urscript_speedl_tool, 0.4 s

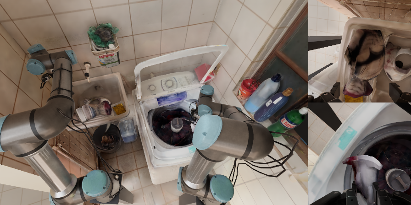R 314 1028 539, 3 99 -13, -81 10 58, 30. L -537 827 657, 28 95 -15, -43 27 86, 87. Camera 1737, 0 83 56, 100 0 0

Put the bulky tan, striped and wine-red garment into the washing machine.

speedl(in_tool([0.032, 0.040, 0.021, 0.03, 0.00, 0.08]), a=5) # right
rq_move(255) # right
speedl(in_tool([0.000, 0.000, 0.000, 0.00, 0.00, 0.00]), a=5) # left
rq_move(1) # left
